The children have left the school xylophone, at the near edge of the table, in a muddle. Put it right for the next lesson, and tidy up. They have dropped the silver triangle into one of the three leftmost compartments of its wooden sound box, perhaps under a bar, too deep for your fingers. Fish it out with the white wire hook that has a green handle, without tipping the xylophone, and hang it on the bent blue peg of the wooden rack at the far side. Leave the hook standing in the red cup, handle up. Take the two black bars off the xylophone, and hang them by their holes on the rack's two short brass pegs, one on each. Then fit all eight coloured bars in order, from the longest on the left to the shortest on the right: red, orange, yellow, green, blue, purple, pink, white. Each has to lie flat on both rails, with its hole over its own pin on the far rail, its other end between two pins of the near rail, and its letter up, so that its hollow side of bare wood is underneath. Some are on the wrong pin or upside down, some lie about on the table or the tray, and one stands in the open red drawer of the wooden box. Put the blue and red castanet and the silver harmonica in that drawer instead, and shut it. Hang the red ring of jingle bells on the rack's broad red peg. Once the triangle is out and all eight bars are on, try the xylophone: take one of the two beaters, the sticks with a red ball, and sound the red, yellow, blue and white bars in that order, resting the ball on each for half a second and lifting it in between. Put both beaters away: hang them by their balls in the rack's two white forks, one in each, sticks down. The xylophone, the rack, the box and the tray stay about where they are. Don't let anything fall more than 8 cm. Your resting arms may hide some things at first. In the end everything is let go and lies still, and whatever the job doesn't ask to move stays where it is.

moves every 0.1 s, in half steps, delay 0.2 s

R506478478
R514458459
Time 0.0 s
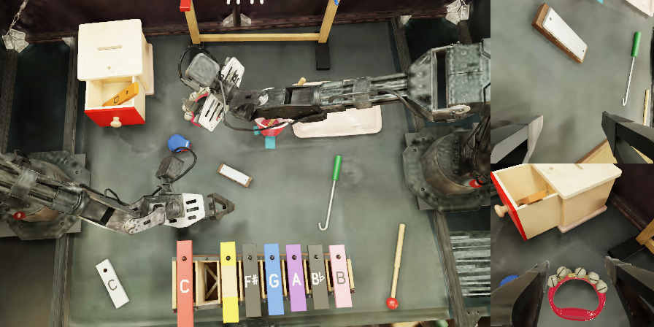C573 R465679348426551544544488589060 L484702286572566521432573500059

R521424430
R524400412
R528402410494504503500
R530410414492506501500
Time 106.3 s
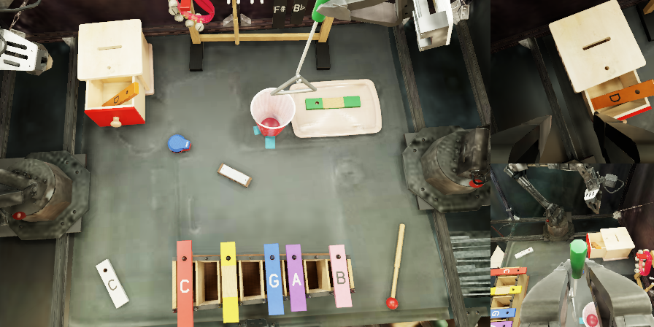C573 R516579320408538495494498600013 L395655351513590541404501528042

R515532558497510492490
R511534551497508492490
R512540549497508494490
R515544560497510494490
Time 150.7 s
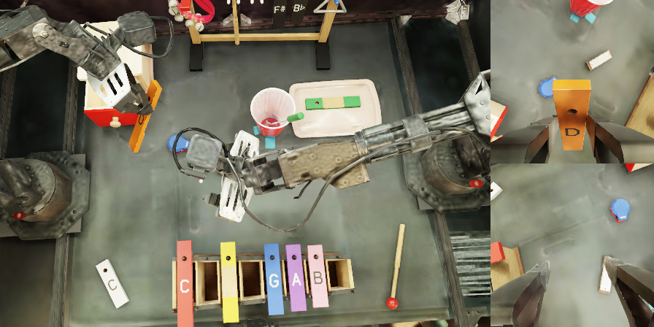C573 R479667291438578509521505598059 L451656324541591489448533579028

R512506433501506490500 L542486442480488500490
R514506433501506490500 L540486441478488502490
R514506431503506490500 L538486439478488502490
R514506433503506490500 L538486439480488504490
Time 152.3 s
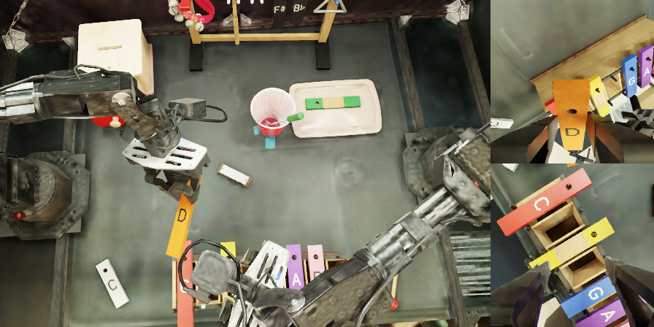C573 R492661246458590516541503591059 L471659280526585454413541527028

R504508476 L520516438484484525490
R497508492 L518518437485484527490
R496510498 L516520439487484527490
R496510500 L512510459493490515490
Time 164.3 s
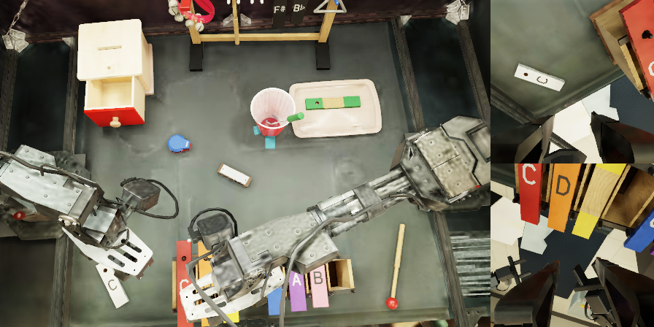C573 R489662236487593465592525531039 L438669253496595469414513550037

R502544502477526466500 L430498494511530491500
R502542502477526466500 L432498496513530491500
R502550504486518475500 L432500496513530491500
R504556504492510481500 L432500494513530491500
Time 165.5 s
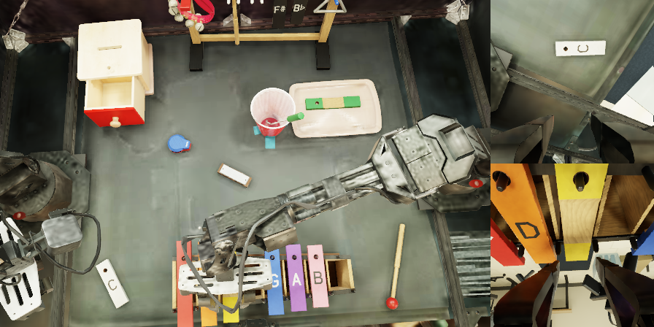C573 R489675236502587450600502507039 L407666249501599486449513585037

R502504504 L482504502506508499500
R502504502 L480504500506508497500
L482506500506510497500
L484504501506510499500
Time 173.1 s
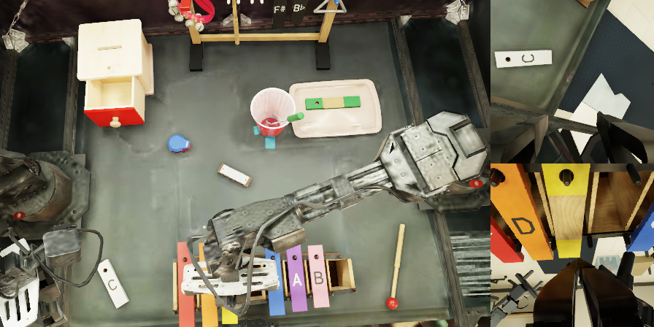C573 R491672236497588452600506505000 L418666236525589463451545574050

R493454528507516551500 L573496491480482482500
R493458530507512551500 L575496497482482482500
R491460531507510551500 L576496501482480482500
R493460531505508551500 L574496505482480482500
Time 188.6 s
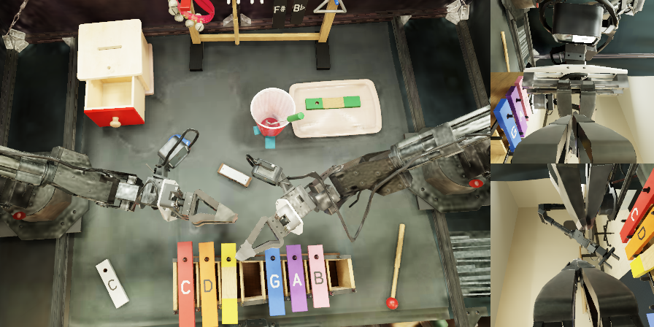C573 R493652257418500443499600502000 L493653273598500481500600500000

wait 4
L500498500500500500540
L500498500500500500540
L500498500500500500540
L500498500500500500523
L498498500500500500510
hold
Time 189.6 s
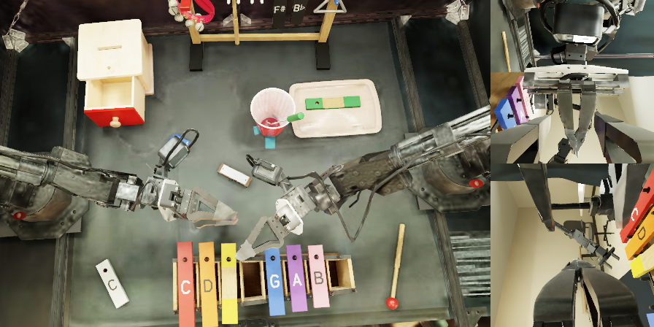C573 R493652257418500443499600502000 L493653273598500481500600500047

hold
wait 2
L488502503
L480500504
L473504506
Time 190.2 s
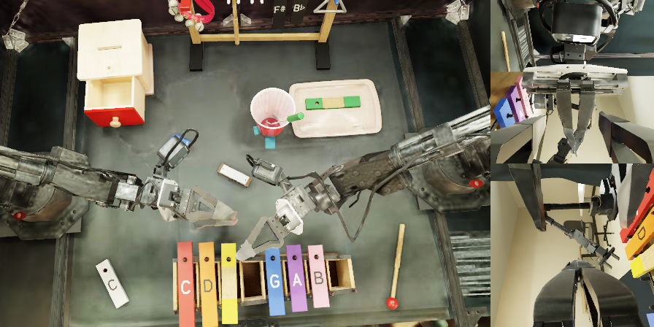C573 R493652257418500443499600502000 L493652273598500481500600500053

L479510506
L481512506
L481512506
L479512506
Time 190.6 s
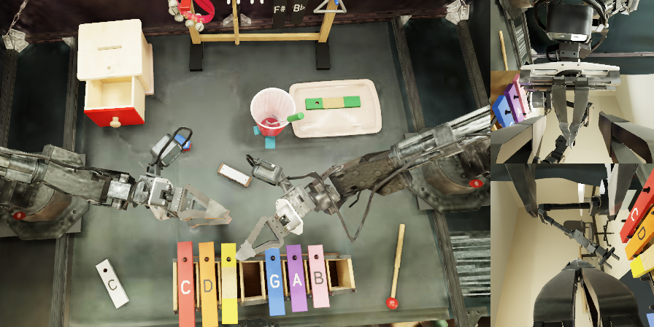C573 R493652257418500443499600502000 L490651274598499481501600500053

L479510506
L479512506
L485514507
L489514505
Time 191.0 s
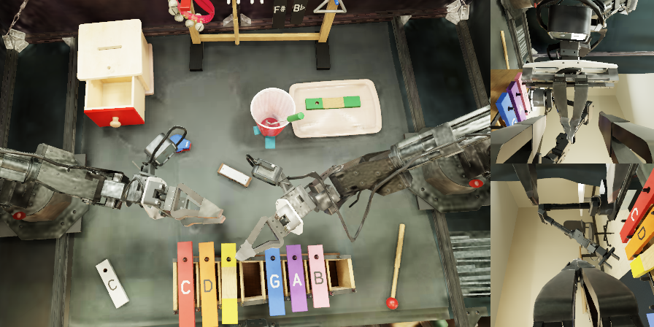C573 R493652257418500443499600502000 L487651274598499481501600501053

L494514503
L496512504
L496512504
L496512504
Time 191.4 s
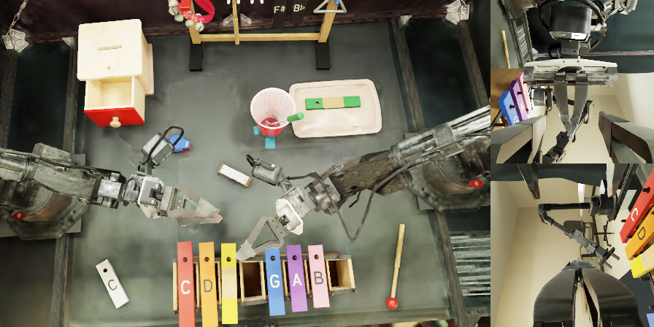C573 R493652257418500443499600502000 L486651274598499481501600501053

L498510504
L500506504
L500506504
L500504504
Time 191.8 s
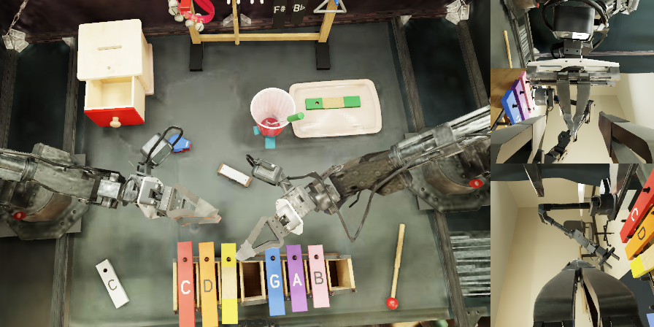C573 R493652257418500443499600502000 L485652274598500481501600501053

hold
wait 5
L512500497
L523500494
L529496495
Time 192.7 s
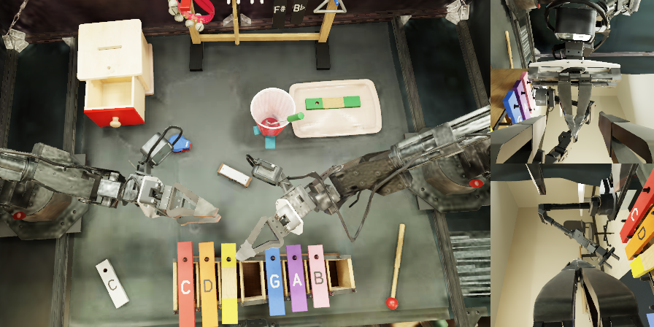C573 R493652257418500443499600502000 L485653274598500481500600500053

L523492494
L521492494
L521490494
L523490494
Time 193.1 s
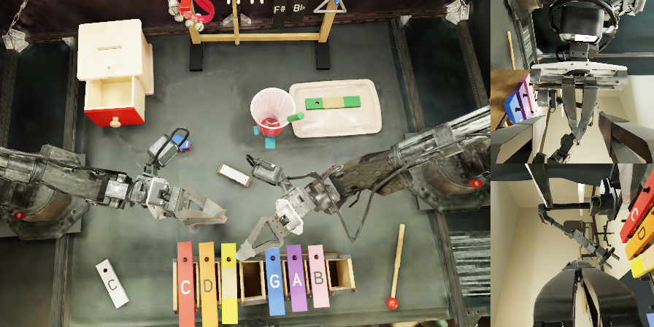C573 R493652257418500443499600502000 L489654274598501481499600500053

L523488492
L519490494
L513490493
L509490495
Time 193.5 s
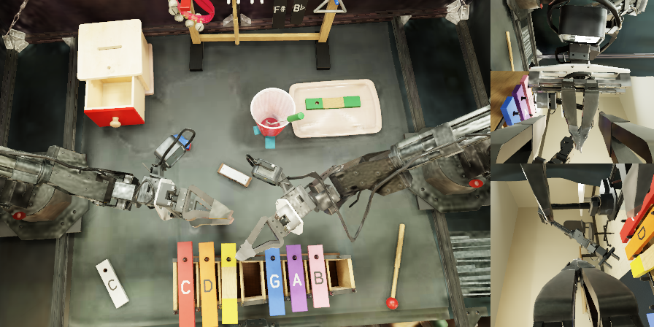C573 R493652257418500443499600502000 L491654274598501481499600500053

L507490495
L506490497
L505488494
L504492496
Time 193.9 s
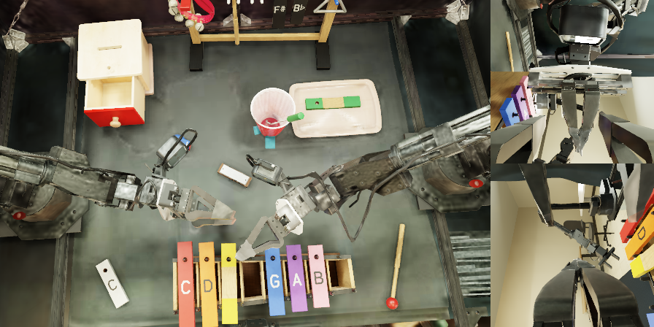C573 R493652257418500443499600502000 L492654274598501481499600500053

L502494498
hold
hold
hold
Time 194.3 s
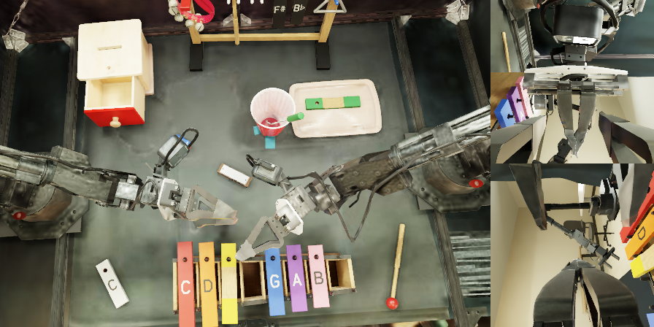C573 R493652257418500443499600502000 L493653274598500481500600500053

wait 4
L500500500500500498460
L500500500500498498460
L500500498500500500461
L500502498500500502480
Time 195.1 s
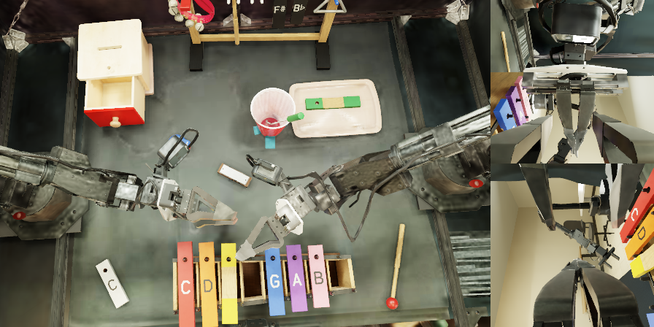C573 R493652257418500443499600502000 L493652273598500481500600501030

hold
hold
hold
hold
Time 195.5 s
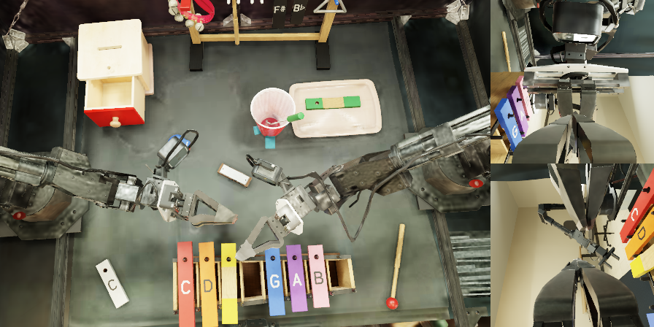C573 R493652257418500443499600502000 L493653273598500482500600501000

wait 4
R504504498514500503514 L498506500498512498514
R510512499526500506511 L498514498498522498507
R516512499535500511522 L498528504502532500507
R520516496539498512514 L496536502504536500500
R523518492541496510522 L496538498504542500509
R523518492541496510516 L494540495504544500507
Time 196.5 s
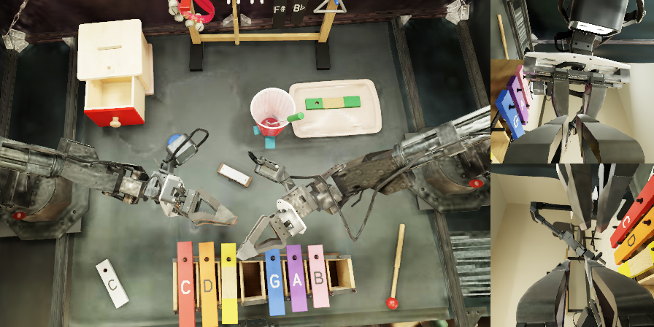C573 R494653258417504444493598518020 L493655272595499468501600498008

R525520494541496510522 L494540495504546500510
R525520494541496510515 L492538495502546500507
R523522494541498510515 L492536495500546500507
R523520494541498510508 L492536495500546500504
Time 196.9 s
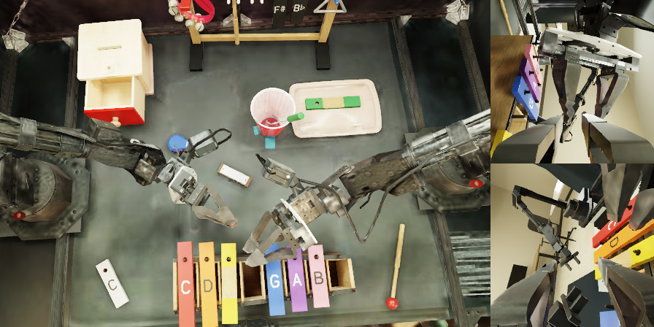C573 R497656257417513445485589543048 L492661271583499444501600500020

R523522494541498510500 L492534497500546500500
R523520494541498510500 L492536499500546500500
R523522494539498508500 L492534499500546500500
R522522496537498507500 L492536501500544500500
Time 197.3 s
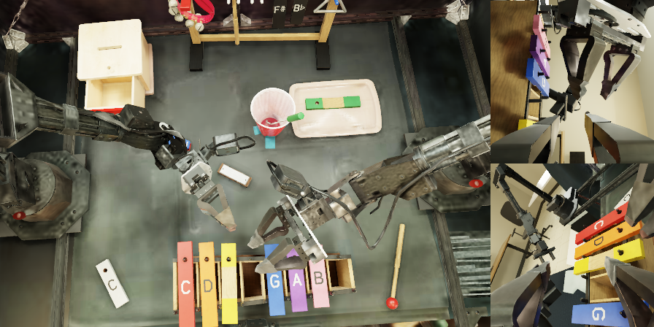C573 R500659257416520449478572565059 L491667270563500422501600500024

R522522496537498507500 L492534499500544500500
R522520496537498507500 L494532501500544500500
R523520494535498507500 L492530501498544500500
R520520496533500507500 L492530503498544500500
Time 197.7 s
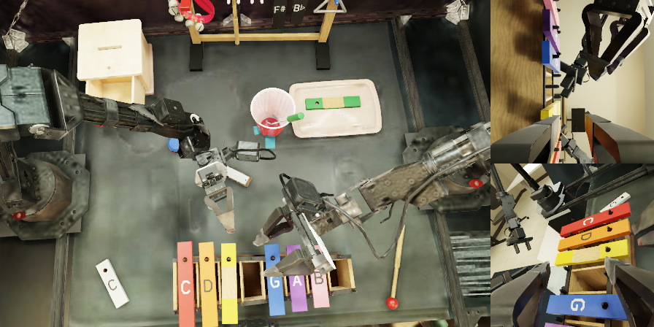C573 R502662257415527454472551581059 L490673268538500408501600500024

R520520496531500507500 L494528501500540500500
R520520498528500505500 L494524499500536500500
R514516499518500502500 L494514497498524500500
R514516497518500502500 L496502496498514500500
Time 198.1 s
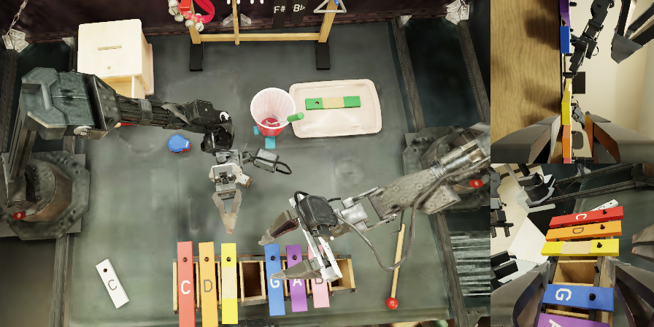C573 R505665256413531460468528591059 L488679269513500401501600500024

R514514497522500504500 L498496496
R516514496520500504500 L500496498
R516514497520500504500 L500494498
R514514499522500506500 L500494498
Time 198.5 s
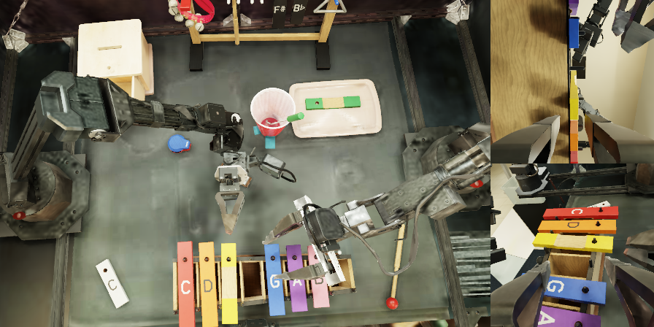C573 R507667257412533465467513594059 L488681269505500400501600500025

R512512497516500503500 L500494498
R510512497508500501500 L500496498
R506510499 L500496500
R506510501
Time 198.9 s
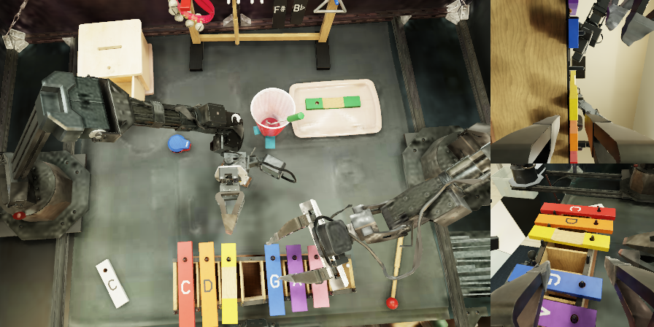C573 R508668256411533468467500594059 L488681269505499400501600499025

R506510499
R504510500
R504508498
R502506498
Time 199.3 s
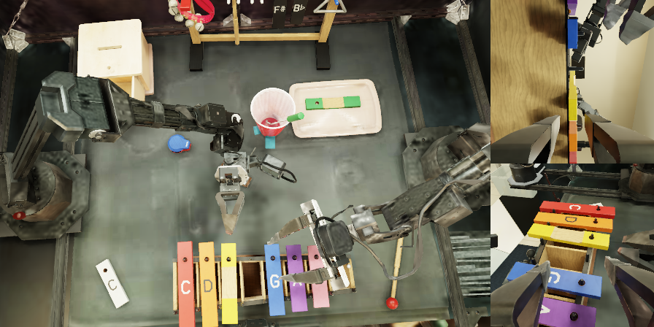C573 R509668257411534469467499594059 L488681268505499400501600499025

R502506498
hold
hold
hold
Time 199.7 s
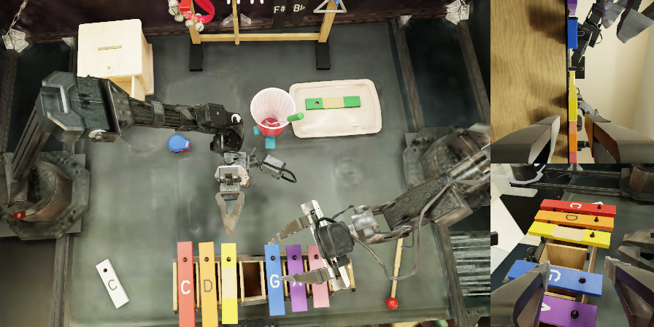C573 R509669256411534469466499594059 L488681268505499400501600499025

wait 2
L501496484
L501494472
L500494474
L500496476
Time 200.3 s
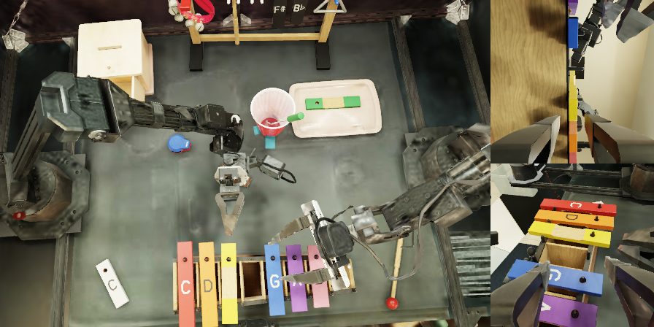C573 R509669256411534469467500594059 L488681267505499400500600499025

L502496480
L504498482
L501498484
L501498488
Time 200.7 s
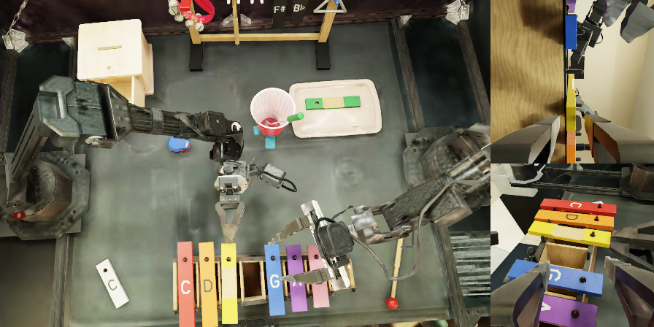C573 R509669256411534469467500594059 L488680263505499400500600499025

L503498486
L501498484
L501498484
L501498488
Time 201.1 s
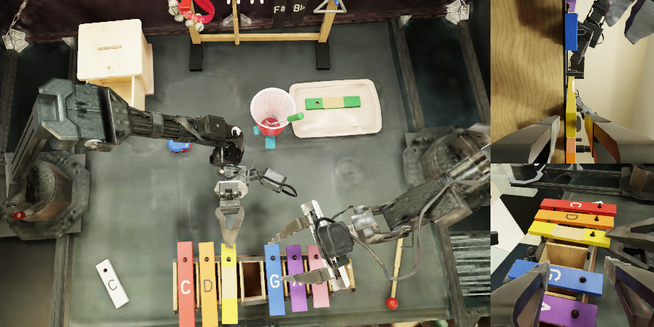C573 R509669256411534469467500594059 L488680261505499400500600499025

L502498496
hold
hold
L502498500500498496475
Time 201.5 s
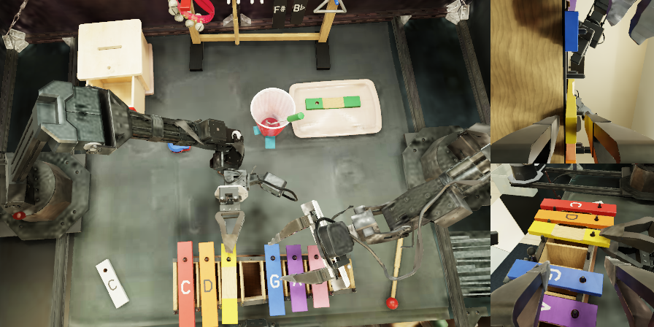C573 R509669256411534469467500594059 L488680259504499400500600499025

L500498500500500496475
L500498500500500498488
L502496500500500498491
L502498500500500498491
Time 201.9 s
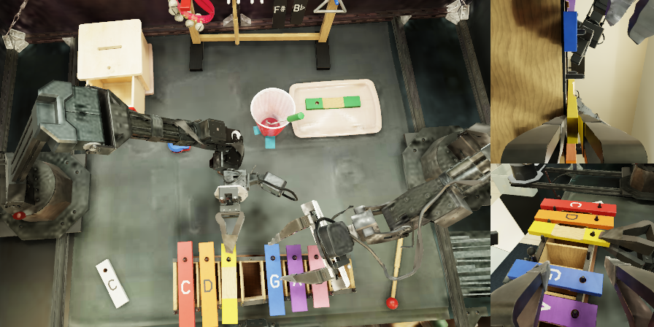C573 R509669256411534469467500594059 L488680259505499400501600499010

L500498500500500498491
hold
hold
hold
hold
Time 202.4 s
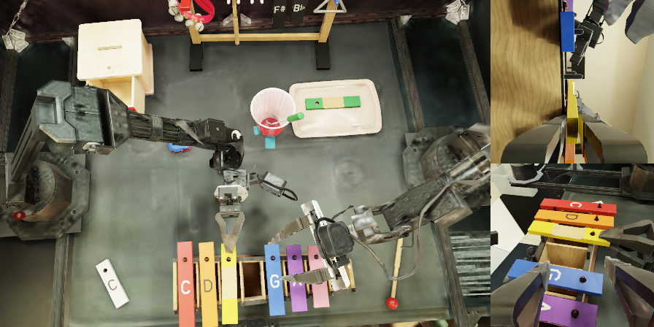C573 R509669256411534469467500594059 L488680259505499400501600499010

hold
R496494496493496487500 L500492500
R495492491488492477500 L500486500
R487480491485492466500 L500478500
R481468490485490464500 L500476500
R483464486490490461500 L500466500
R483464486494492459500 L498454500
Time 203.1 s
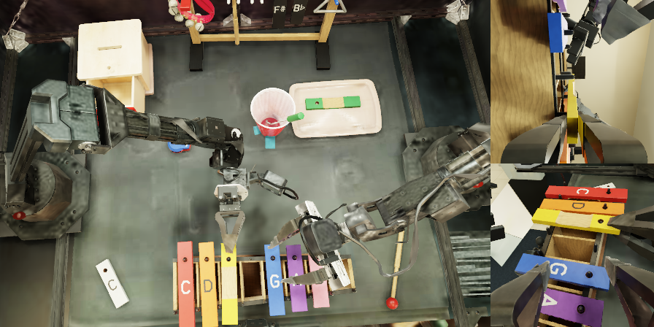C573 R509670255420547463463511592059 L488677259505499400503600500010

R483466488504492460500 L498450500499500492491
R483472492510492459500 L498450500500500480491
R483472492512496461500 L498468500501500468491
R483472492514500459500 L500486500502500460491
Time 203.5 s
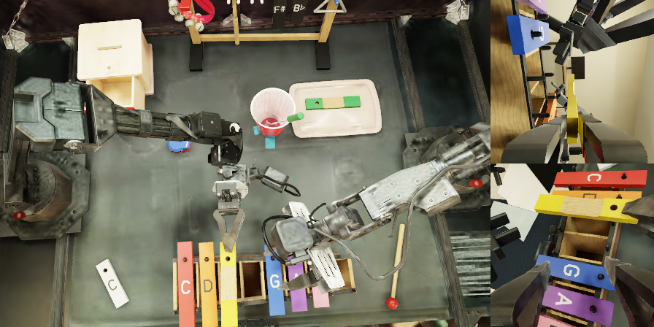C573 R508667252437565457464524590059 L488670259505499400506600500010

R483470490518502461500 L500496500502500458491
R485472491521504464500 L500498500502500456491
R483470490523506466500 L500498500502500456491
R487468487525508468500 L500500500502500458491
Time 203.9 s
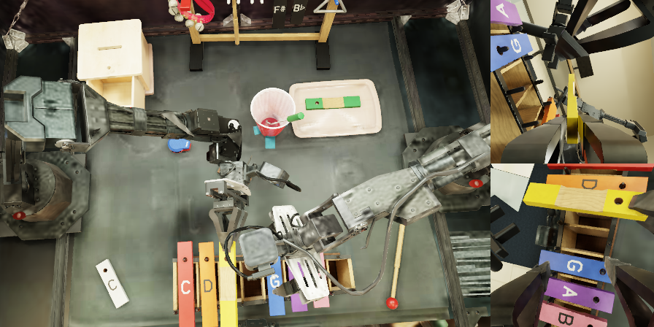C573 R506664251457583464471525593059 L488667259505500400531595501010

R489466485529512473500 L498500500502500458491
R489468487530514475500 L498502500504498458491
R491468487528516478500 L498502500504498458491
R491468489526518482500 L500502502504500458491
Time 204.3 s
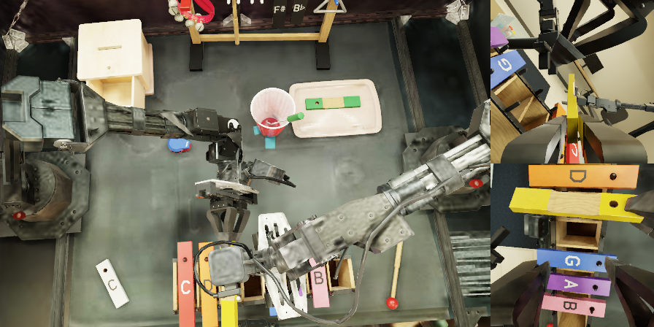C573 R504662250475595482483514598059 L488666259505500400557582503010

R493472493517512494500 L500502502502500458491
R498476496506504501500 L500504502502500458491
R498478496 L500502502502498458491
R498480496 L500502502502498458491
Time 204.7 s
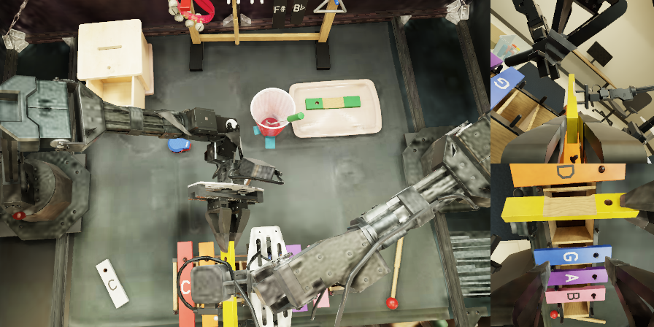C573 R503661249484599498493501600059 L488666259505501400578563504010

R498478498 L500502502502498458491
R498480496 L502502502502498458491
R498482498 L502502502504498458491
R500486498 L502500502504498458491
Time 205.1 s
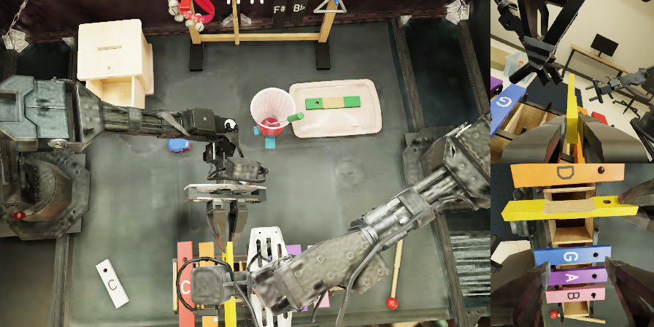C573 R503660249484599498493500600059 L488666259505501400593538505010

R502490498 L500502502502500460491
R502494498 L500504502502500460491
R502494498 L500504502502498460491
R500494500 L500504502502498460491
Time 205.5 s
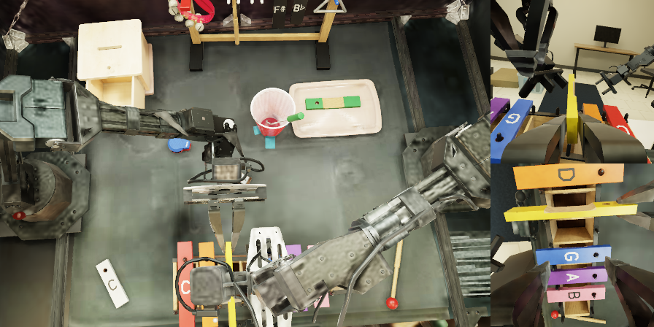C573 R502659249483599498493501600059 L488666259506502400599509506010

L500502504502498460491
L500502504502498460491
L502502504502498460491
L502504504502498460491
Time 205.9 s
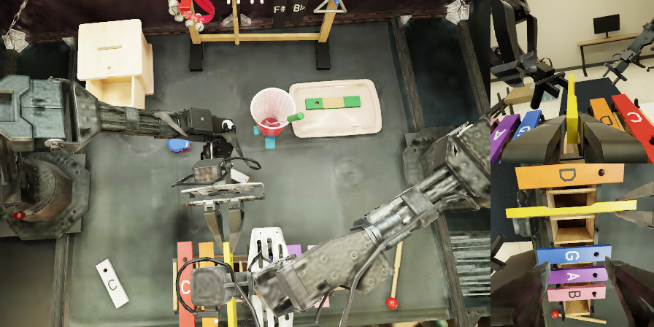C573 R502658248483598498493501600059 L488666258506502400598481506010

L502504504502498460491
L500504504502498462491
L502504504502498462491
L502504504502498460491
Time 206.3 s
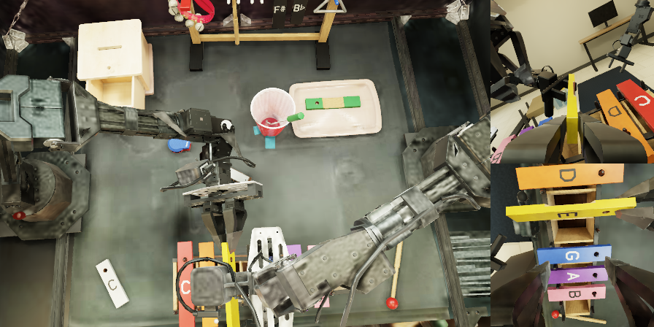C573 R502658248482598498493501600059 L488666258507502400588453505010

L501504506502498460491
L502504504502498462491
L502504504502498462491
L501506506502496462491
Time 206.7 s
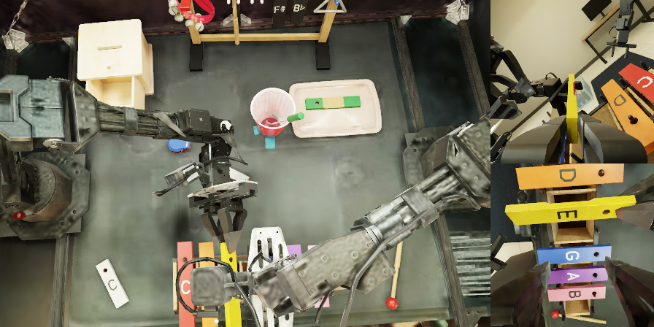C573 R502658248482598498493501600059 L487666258507501400571430504010

L501506506502496462491
L502506504502498462491
L501504506502498462491
L501504506502498462491
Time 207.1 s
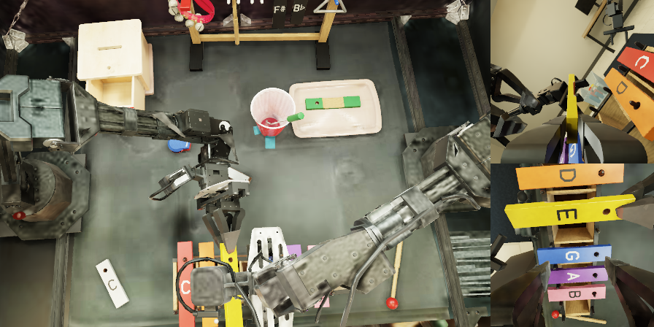C573 R502658248482598498493501600059 L487666258508501400548412503010

L501506506502498462491
L501506506501498464491
L501512506501498464491
L499516506501498464491
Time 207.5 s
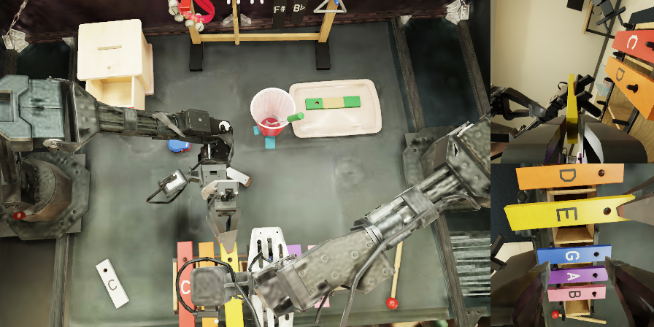C573 R502658248482598498493501600059 L487665258508501400521402501010

L499524506500498480491
L501530506
L503536506497498506491
L501536506497498508491
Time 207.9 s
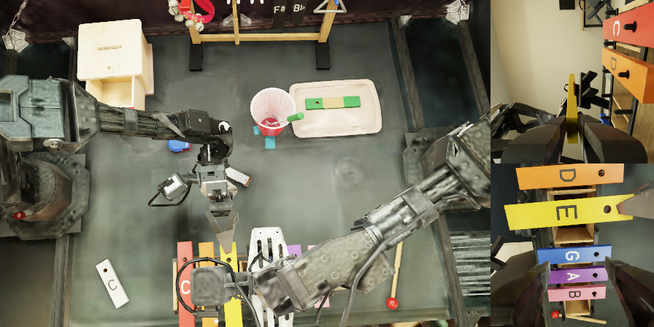C573 R502658248482598498493501600059 L487666258508501400497400499010

L501536506497498508491
L501536506499498508491
L501532506499498508491
L501528508499498510491
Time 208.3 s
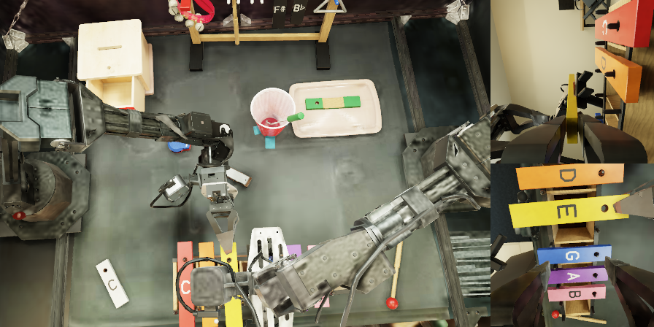C573 R502658248482598498493501600059 L487669258508500400495400499010

L501524506499500510491
L501522506499500510491
L501520506499498510491
L501518506497498510491
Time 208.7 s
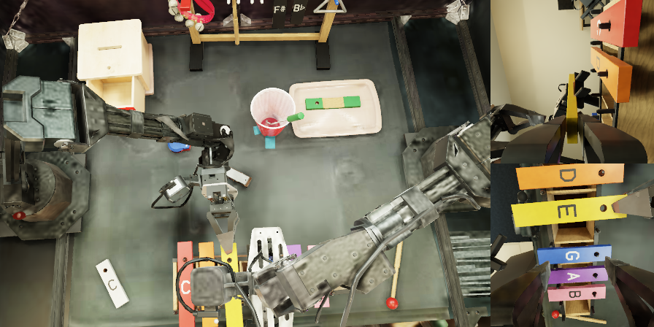C573 R502658248482598498493501600059 L487670258509500400495400499010

L501516506499498508491
L502508504
L500504504
hold
